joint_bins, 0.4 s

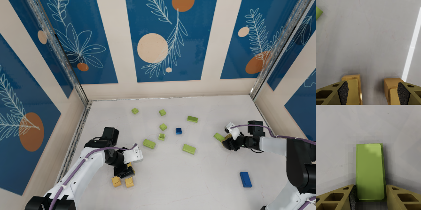R joints -9 104 50 -4 -32 -40, 398 -281 15, 52 45 -72, 65 -76 -1, 31. L joints -7 78 52 -54 24 68, 242 209 90, 10 -42 -90, -97 -25 0, 54. Camera -56 76 814, 68 0 -74, -2 -100 -3

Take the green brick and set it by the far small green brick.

128 118 134 112 128 128 0 112 156 140 160 156 121 152
